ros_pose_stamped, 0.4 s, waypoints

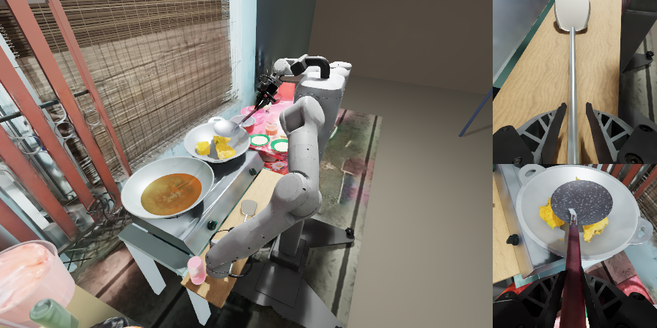R 340 -231 539, 40 47 -79, 88 -45 17, 20. L 138 444 249, 12 -66 -74, -98 -19 0, 28. Camera -119 907 1103, 33 -71 -62, -91 -42 0
right_pose: {position: {x: 0.3396, y: -0.2311, z: 0.5388}, orientation: {x: -0.792, y: -0.516, z: -0.312, w: 0.093}}
right_gripper: {position: 0.0196}
left_pose: {position: {x: 0.1376, y: 0.4441, z: 0.2490}, orientation: {x: 0.720, y: -0.595, z: 0.275, w: 0.229}}
left_gripper: {position: 0.0281}

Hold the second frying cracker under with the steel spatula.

right_pose: {position: {x: 0.4469, y: -0.1409, z: 0.5610}, orientation: {x: -0.776, y: -0.502, z: -0.373, w: 0.082}}
right_gripper: {position: 0.0000}
left_pose: {position: {x: 0.1375, y: 0.4441, z: 0.2489}, orientation: {x: 0.720, y: -0.595, z: 0.275, w: 0.229}}
left_gripper: {position: 0.0277}
